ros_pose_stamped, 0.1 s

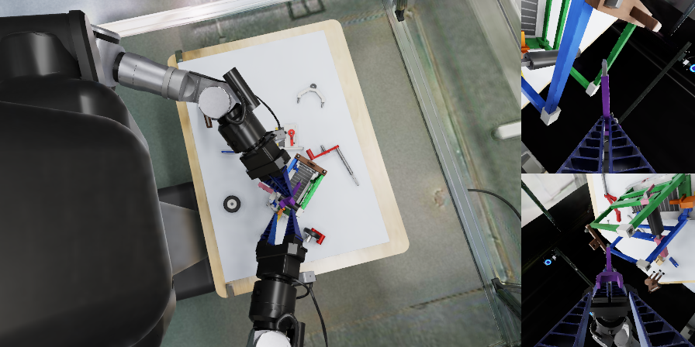R 271 -33 233, 42 80 -42, -71 0 -70, 50. L 298 14 207, 42 -80 -42, 70 0 71, 8. Camera 211 -50 995, 4 16 -99, 97 -24 0
right_pose: {position: {x: 0.2713, y: -0.0328, z: 0.2327}, orientation: {x: -0.705, y: 0.462, z: 0.054, w: 0.535}}
right_gripper: {position: 0.0501}
left_pose: {position: {x: 0.2982, y: 0.0141, z: 0.2067}, orientation: {x: 0.707, y: 0.458, z: -0.048, w: 0.536}}
left_gripper: {position: 0.0076}

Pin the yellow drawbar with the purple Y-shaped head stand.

right_pose: {position: {x: 0.2786, y: -0.0223, z: 0.2268}, orientation: {x: -0.705, y: 0.462, z: 0.053, w: 0.535}}
left_pose: {position: {x: 0.2983, y: 0.0142, z: 0.2065}, orientation: {x: 0.707, y: 0.458, z: -0.048, w: 0.536}}
left_gripper: {position: 0.0000}
